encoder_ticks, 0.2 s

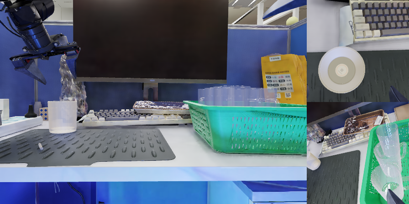R joints 29 53 54 -22 9 31, 308 -161 284, 86 31 -41, 13 -90 -42, 88. L joints -3 107 95 -36 5 -8, 508 265 162, 63 -15 -77, 0 -98 19, 87. Camera -29 -2 119, 100 0 -4, 0 -100 1
2374,2649,2662,1792,2154,2395,88,2019,3267,3125,1641,2107,1955,87

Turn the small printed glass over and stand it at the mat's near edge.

2374,2649,2662,1792,2154,2395,88,2003,3258,3087,1665,2057,1984,87
